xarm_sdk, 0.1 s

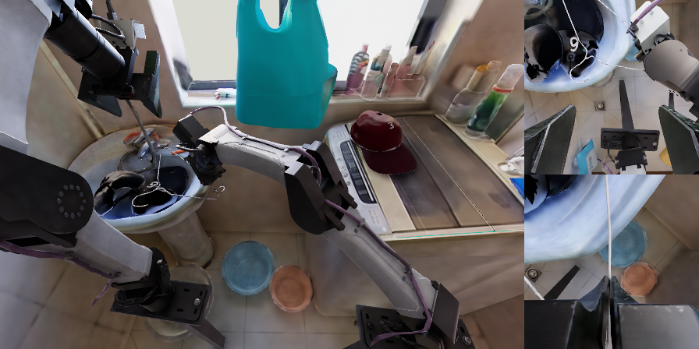R 330 252 518, 43 42 -80, 70 -71 0, 3. L 274 329 801, 54 4 -84, 4 -100 -2, 87. Camera -107 5 1034, 68 11 -73, 13 -99 -3
right.set_servo_cartesian([330.4, 251.9, 518.4, 179.7, -36.7, 44.9])
right.set_gripper_position(25)
left.set_servo_cartesian([273.5, 329.4, 800.5, -178.8, -32.9, 1.6])
left.set_gripper_position(850)

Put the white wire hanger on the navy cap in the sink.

right.set_servo_cartesian([339.2, 264.4, 511.3, 178.1, -40.0, 44.3])
right.set_gripper_position(0)
left.set_servo_cartesian([272.4, 330.2, 801.5, -178.8, -33.0, 1.7])
